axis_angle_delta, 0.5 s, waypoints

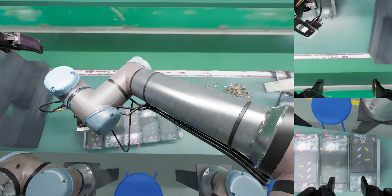R 251 207 154, 0 -1 -100, -12 99 -1, 52. L 376 361 431, 47 0 -88, 3 100 2, 88. Camera 69 1 764, 42 1 -91, 1 -100 0

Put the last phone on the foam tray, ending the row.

right position: 2.1 -7.5 5.0; rotation: 1.00 0.02 0.00 0.5; gripper: 8.8
